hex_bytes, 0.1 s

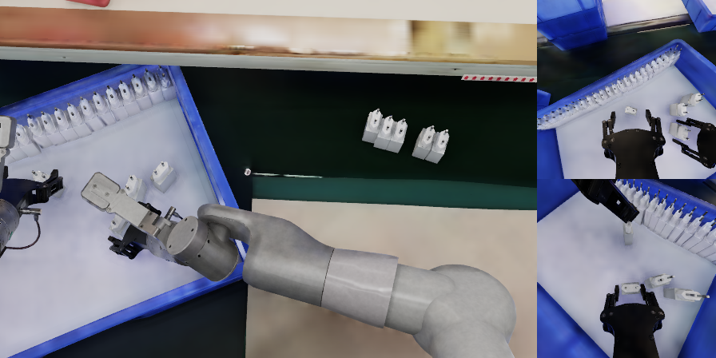R -236 1062 270, -59 74 32, 47 0 88, 49. L -372 972 328, -4 74 67, 99 9 -5, 70. Camera 1102, 0 95 32, 100 0 0

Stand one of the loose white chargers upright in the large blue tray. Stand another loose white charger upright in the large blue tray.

8128027F08008008004C0800800800800800800001
